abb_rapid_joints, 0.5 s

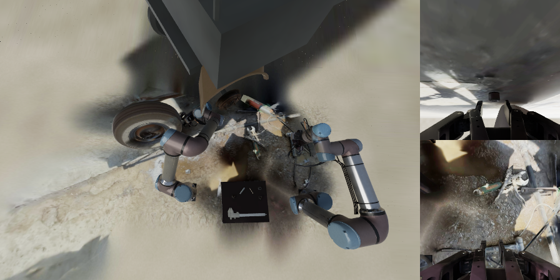R joints 103 -101 103 -92 -89 105, 372 -255 301, 0 1 -100, 100 -3 0, 24. L joints 69 -50 90 -78 -51 -153, 550 588 33, -35 80 -48, -92 -40 0, 41. Camera 90 299 1480, 22 1 -97, 5 -100 0
T_ROB_R: MoveAbsJ [102.6,-100.9,103.2,-92.4,-89.3,105.0], vmax, fine, tool0;
T_ROB_R: g_MoveTo 24.0;
T_ROB_L: MoveAbsJ [69.2,-50.0,89.8,-78.4,-51.5,-152.7], vmax, fine, tool0;
T_ROB_L: g_MoveTo 40.7;

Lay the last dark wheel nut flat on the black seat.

T_ROB_R: g_MoveTo 24.1;
T_ROB_L: MoveAbsJ [70.1,-50.0,92.2,-81.5,-50.8,-152.0], vmax, fine, tool0;
T_ROB_L: g_MoveTo 40.3;
